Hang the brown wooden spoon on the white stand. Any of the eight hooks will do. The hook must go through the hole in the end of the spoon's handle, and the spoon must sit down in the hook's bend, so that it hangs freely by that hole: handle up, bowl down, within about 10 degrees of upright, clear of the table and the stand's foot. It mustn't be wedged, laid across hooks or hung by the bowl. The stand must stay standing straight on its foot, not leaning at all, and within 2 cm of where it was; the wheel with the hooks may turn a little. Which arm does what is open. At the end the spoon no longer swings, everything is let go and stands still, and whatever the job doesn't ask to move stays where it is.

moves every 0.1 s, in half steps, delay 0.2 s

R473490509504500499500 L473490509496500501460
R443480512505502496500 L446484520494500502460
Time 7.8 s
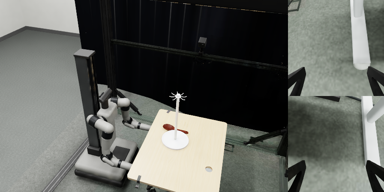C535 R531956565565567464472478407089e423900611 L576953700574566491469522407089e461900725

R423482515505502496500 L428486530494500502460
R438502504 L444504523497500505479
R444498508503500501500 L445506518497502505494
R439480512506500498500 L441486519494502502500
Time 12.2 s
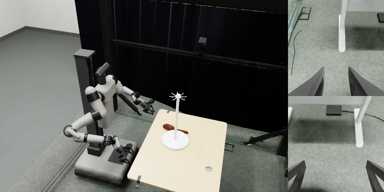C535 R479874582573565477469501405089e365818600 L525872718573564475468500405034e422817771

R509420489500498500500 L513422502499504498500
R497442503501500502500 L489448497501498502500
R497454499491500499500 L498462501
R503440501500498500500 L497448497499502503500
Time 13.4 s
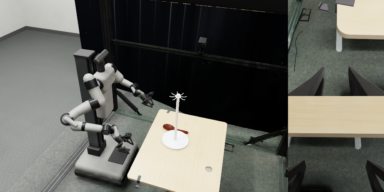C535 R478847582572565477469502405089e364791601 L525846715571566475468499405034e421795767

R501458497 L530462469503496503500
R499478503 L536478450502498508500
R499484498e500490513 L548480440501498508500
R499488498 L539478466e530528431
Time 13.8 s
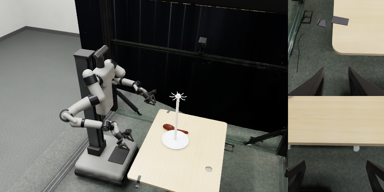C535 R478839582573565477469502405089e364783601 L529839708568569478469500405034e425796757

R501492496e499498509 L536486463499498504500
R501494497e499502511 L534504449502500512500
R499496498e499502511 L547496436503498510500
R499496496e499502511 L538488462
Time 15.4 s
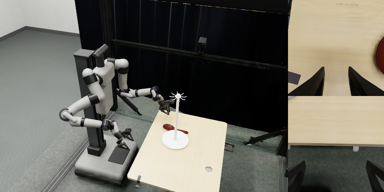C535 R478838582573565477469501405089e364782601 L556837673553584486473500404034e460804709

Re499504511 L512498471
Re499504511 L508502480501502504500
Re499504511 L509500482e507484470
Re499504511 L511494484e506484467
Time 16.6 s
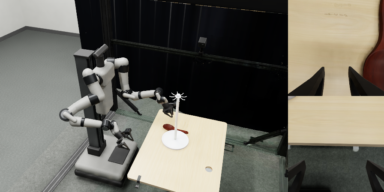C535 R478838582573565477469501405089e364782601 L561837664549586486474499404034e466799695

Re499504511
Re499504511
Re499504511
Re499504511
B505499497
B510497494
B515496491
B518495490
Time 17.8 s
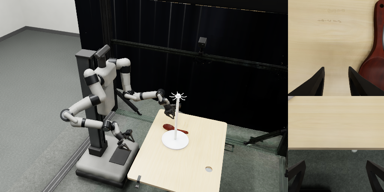C535 R480838578572565475467501406089e366782600 L565837659548587486472500404034e470799692

B518494490
B518494490
B519495490
B519495490
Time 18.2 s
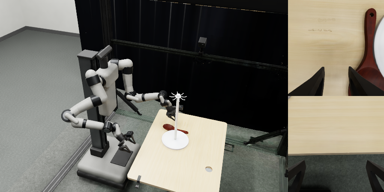C535 R481838574572565474465501406089e369782598 L568837653548587485470500405034e474799688

B519495490
B519494490
B518494490
B518494490
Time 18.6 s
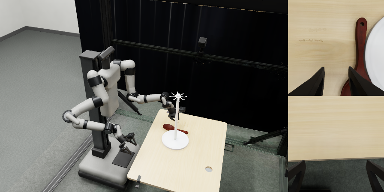C535 R483838570571565472463501407089e371782596 L572837647547587484467500405034e479799684

B518494490
B519494490
B519494490
B514496493
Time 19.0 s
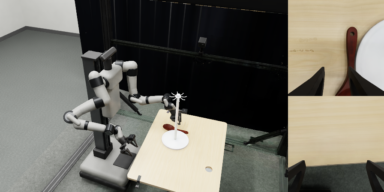C535 R485838566570565470461501408089e373782594 L575837640547587483465500406034e483799680

B509497496
hold
hold
hold
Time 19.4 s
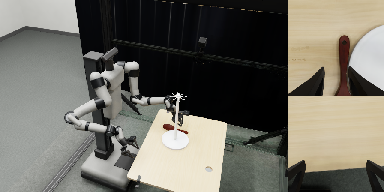C535 R486838562570565469459501409089e375782593 L578837636547587482464500407034e486799676

hold
L524510485500502500500
L546522471500504500500
L548514474
L549508472498502496500
L554518465498504496500
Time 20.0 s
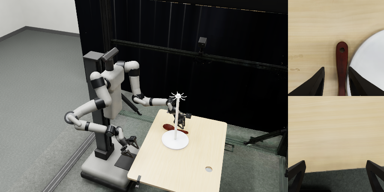C535 R487838562570565469459501409089e375782593 L582842633544588482462500407034e491796674

L541512475e528462470
L528508483e515474474
L522518481
L505524496497498499500
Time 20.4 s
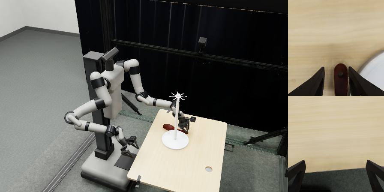C535 R487838562570565469459501409089e375782593 L591846628545587481460501408034e497789670

L497514512497494499500
L488506523499490498500
L480504529500486500500
L475502533502486499500
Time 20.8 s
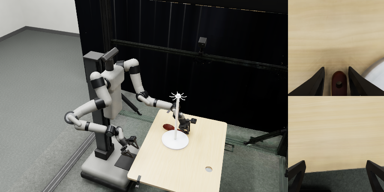C535 R487838562570565469459501409089e375782593 L591850628546587480462499408034e497788669

L474504529501486502500e459520486
L484504518501490502500e472508482
L484502509498492501500
L483498510498490501500
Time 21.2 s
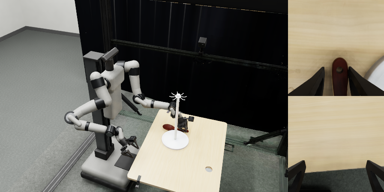C535 R487838562570565469459501409089e375782593 L588851634548586486470501404034e491793668

L479502516501490502500
L487500510503494501500
L488500508502494499500
L484500509502492499500e476500480
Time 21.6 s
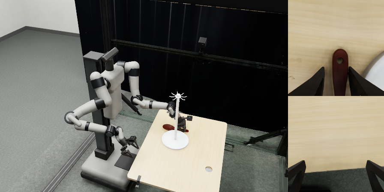C535 R487838562570565469459501409089e375782593 L585851635548587486475498403034e487795666

L482500508502492499500e474500477
L483498501498492501500
L487498501
L493498503
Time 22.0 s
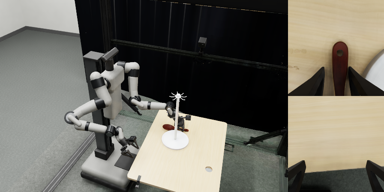C535 R487838562570565469459501409089e375782593 L582851637549586490480500402034e483795663

L495498504
L497498503
L497498503
L497500503
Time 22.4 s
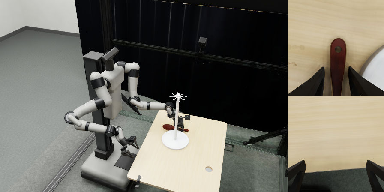C535 R487838562570565469459501409089e375782593 L581851636549586489481498402034e482796663

L497498503
L499498503
hold
hold
hold
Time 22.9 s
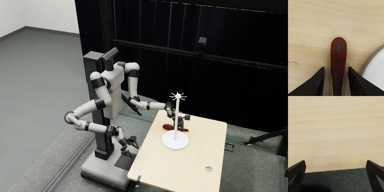C535 R487838562570565469459501409089e375782593 L581851637549586490481499402034e482796663

hold
L500498500500500500466
L501498502500500500466
L501498502500500500480
L500498500500500500480
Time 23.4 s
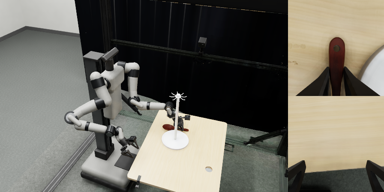C535 R487838562570565469459501409089e375782593 L581851637549586490482499402020e482796663

L500498500500500500480
L498454501494506496490
L498410501489514490490
L501400497481522482490
L494422501477524482490
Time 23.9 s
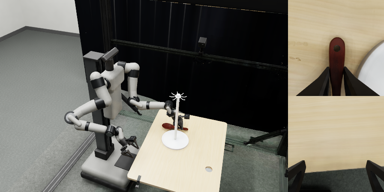C535 R487838562570565469459501409089e375782593 L580845637550586487479498402020e480797665

L484444507477526484490
L483446506479526483490
L484440498478528481490
L486436498477528482490
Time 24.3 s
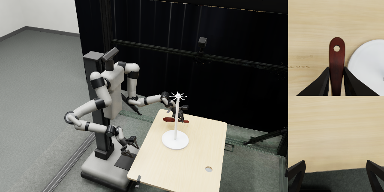C535 R487838562570565469459501409089e375782593 L580828638557575466463487408020e478803676

L488436499476528480490
L493432503478526479490
L487434501478526481490
L487432499478526479490
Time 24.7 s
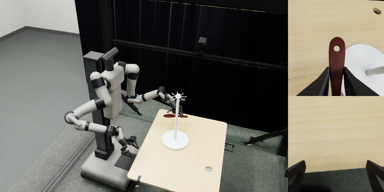C535 R487838562570565469459501409089e375782593 L577816638558560444445479420020e475807688

L487432499476526480490
L485434500476526480490
L484430498478526479490
L481430497478528479490e499498533
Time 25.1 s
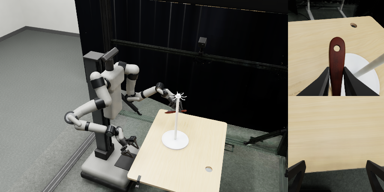C535 R487838562570565469459501409089e375782593 L575803638553542426429475434020e474808696

L481430497476528480490e501496532
L480432500478526479490
L477430497478528479490
L477428497478528479490
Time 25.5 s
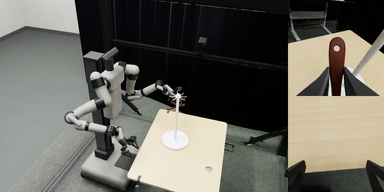C535 R487838562570565469459501409089e375782593 L572790638543522413415476452020e473808701

L479430498478526479490
L479428496476526480490
L479428498476526480490
L479426498475526478490e521490508
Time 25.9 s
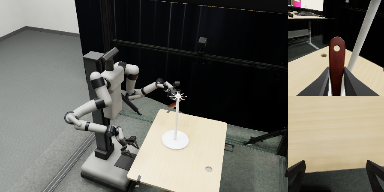C535 R487838562570565469459501409089e375782593 L567777638528503404406483472020e474807703

L481422497477526478490e530488508
L480422496479526479490
L487424490481522482490
L492428488485516487490
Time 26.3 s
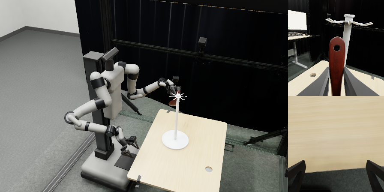C535 R487838562570565469459501409089e375782593 L563763637510484402401492491020e478806703

L496452486491510491490
L493474485495506494490
L493490484497504497490
L495496485e503496507
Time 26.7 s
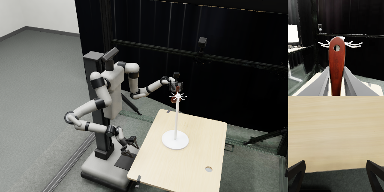C535 R487838562570565469459501409089e375782593 L562753635500477403400499500020e484804701

L498498486e505496511
L499498492
L498494496
L497494499
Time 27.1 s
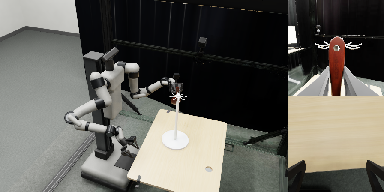C535 R487838562570565469459501409089e375782593 L562754632499476403400499501020e484804701

L497492499
L497494499
L497494499
L499494498
L500496500
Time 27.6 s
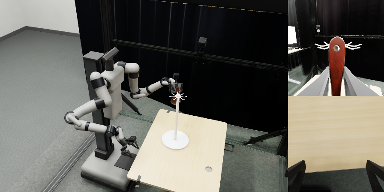C535 R487838562570565469459501409089e375782593 L562753632499476403400499501020e484804702

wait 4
L497500497
L490504493
L490504493
L498506495
L501504493
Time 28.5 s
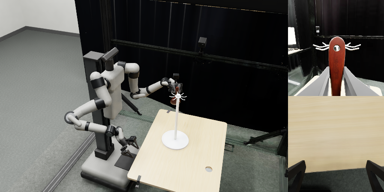C535 R487838562570565469459501409089e375782593 L561753631498475403400500502020e484804702

L501502488
L502500490
L502502495e504496509
Le504496509
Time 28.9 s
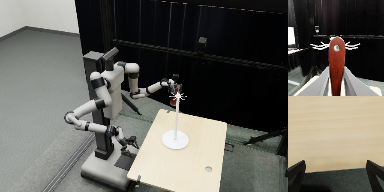C535 R487838562570565469459501409089e375782593 L560754629498475403400500502020e483804702

hold
hold
hold
L502500495
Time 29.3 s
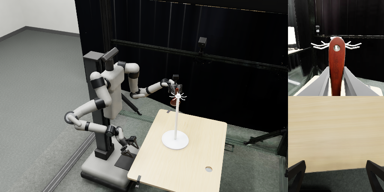C535 R487838562570565469459501409089e375782593 L560754629499475403400500502020e483804702

L502502490
L501500487
L501500488
L501500493
hold
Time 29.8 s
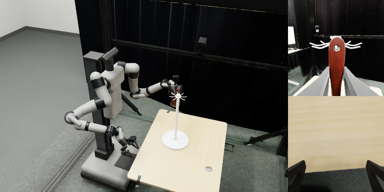C535 R487838562570565469459501409089e375782593 L560755627498475403400500502020e484804702

hold
hold
L501500493
L501502487
L501508482
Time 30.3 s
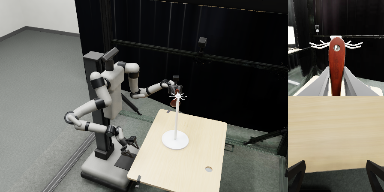C535 R487838562570565469459501409089e375782593 L560755626498476403400500502020e484804702

L502508484497500499490
L500506489
L500504491489500500490
L500502489480500500490
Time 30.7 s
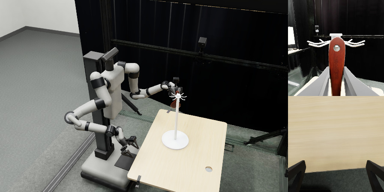C535 R487838562570565469459501409089e375782593 L560757623498475403400500502020e483804700

L497506488479500503490
L496506491475500502490
L495502489468500501490
L494504492475502502490
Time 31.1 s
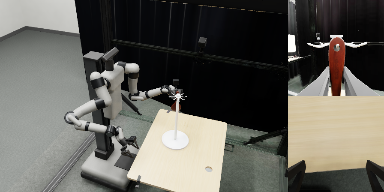C535 R487838562570565469459501409089e375782593 L561757621499463407400501501020e481805696

L495502498489504500490
L496500502
hold
hold
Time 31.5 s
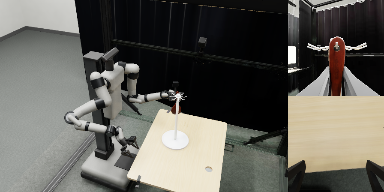C535 R486838562570565469459501409089e375782593 L560757619499451413400501501020e478806691

hold
hold
hold
hold
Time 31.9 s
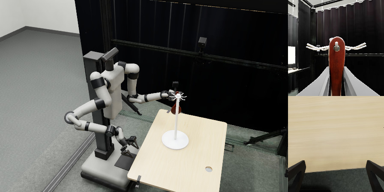C535 R486838562570565469459501409089e375782593 L560757619498451413400501501020e478806691

L501500502501500502540
L501500502501500502540
L501498517500500500540
L499496531500500500540
L501494552501498502530
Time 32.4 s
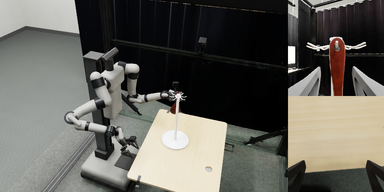C535 R486838562570565469459501409089e375782593 L560758620498450413400501502052e478806691

L498490558500500500517
L499490551500500500505
L497464552
L496436565
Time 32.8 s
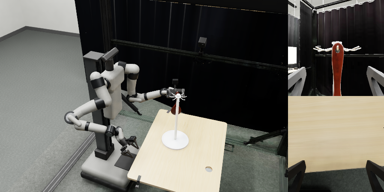C535 R486838562570565469459501409089e375782593 L561757630499450413400500501088e476807694

L497448541
L496478506
L497496493
L498498495
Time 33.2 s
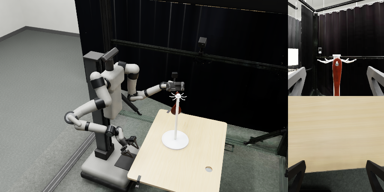C535 R487838562570565469459501409089e375782593 L561749640499450413400501500088e478806697

L498498495
L498500495
L498498496
hold
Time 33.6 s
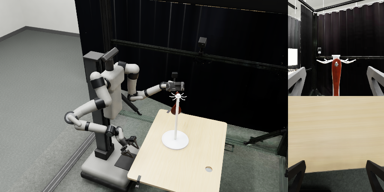C535 R487838562570565469459501409089e375782593 L560749640499450413400500501088e478806697

hold
hold
hold
hold
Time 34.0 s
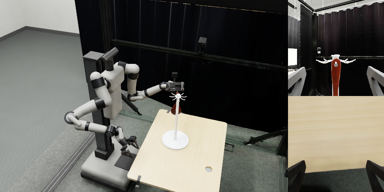C535 R487838562570565469459501409089e375782593 L560749639499450413400500501088e478806697

hold
hold
hold
hold
